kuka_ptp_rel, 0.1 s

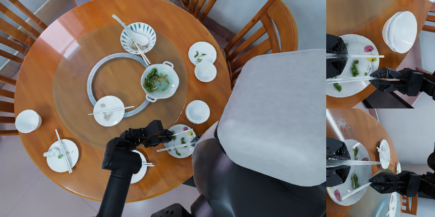R joints 62 -14 16 -108 23 -33 23, 59 34 61, 51 80 -31, 84 -54 0, 11. L joints -18 59 -53 -124 8 24 -71, 162 85 67, -48 -55 -69, -86 44 24, 5. Camera 187 120 855, 13 -13 -98, -70 -71 0

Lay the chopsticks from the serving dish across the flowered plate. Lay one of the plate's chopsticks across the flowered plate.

R: PTP_REL {A1 -0.32, A2 0.28, A3 0.09, A4 0.21, A5 0.37, A6 0.68, A7 -0.08}
R: GRIP(0.0)
L: PTP_REL {A1 -0.44, A2 -1.61, A3 -1.40, A4 0.30, A5 -1.26, A6 0.63, A7 -0.29}
L: GRIP(0.0)
